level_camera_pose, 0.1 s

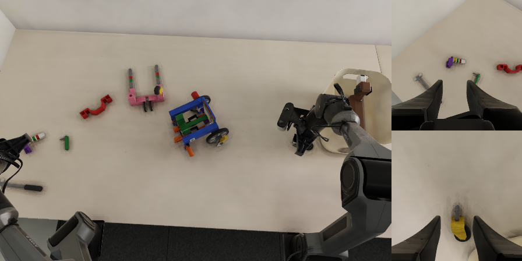R 324 824 303, -1 100 -1, 44 1 90, 39. L -451 628 198, -39 78 49, 78 -1 63, 30. Camera 878, 0 93 37, 100 0 0
R581706326499600499544501590039 L387657300461578549578499563030

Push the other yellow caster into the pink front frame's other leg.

R581708326499600499544502590026 L387657300461578549578499563031
